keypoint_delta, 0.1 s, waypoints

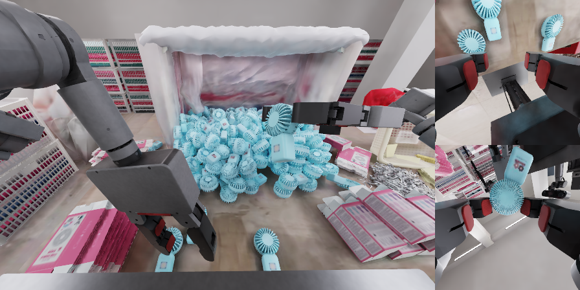R 139 133 309, -94 -18 -29, 34 -41 -85, 49. L -75 439 160, 26 96 -10, 93 -27 -23, 106. Base. Head 0 35. Camera 556, 0 58 82, 100 0 0

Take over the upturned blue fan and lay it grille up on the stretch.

R500500500504496490497504508 L569392539564391481664474555 B500500500 E500499
